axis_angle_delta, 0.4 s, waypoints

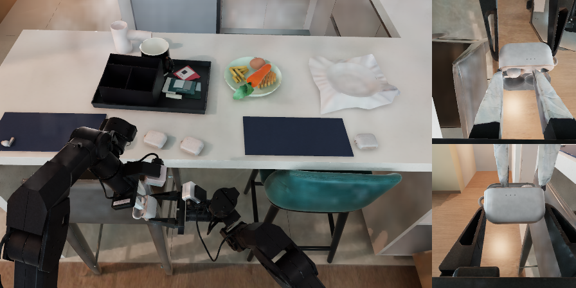R 367 176 -1, -8 99 9, 100 8 0, 59. L 377 203 28, 3 -34 -94, -100 -8 0, 31. Camera 5 15 751, 61 2 -79, 6 -100 2

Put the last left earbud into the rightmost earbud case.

right position: 0.0 0.0 0.5; rotation: 0.72 -0.64 -0.26 0.5; gripper: 1.9
left position: -0.1 0.5 0.5; rotation: -0.20 -0.41 0.89 0.1; gripper: 3.0
